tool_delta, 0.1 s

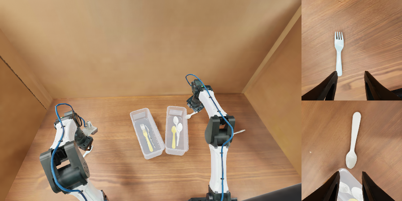R 294 774 607, 10 96 25, 63 14 -76, 33. L -349 778 337, 1 100 -2, 93 -1 -37, 42. Camera 891, 1 75 66, 100 -1 0

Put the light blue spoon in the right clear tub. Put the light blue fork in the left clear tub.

R518507525501502516501 L467463515500500512500
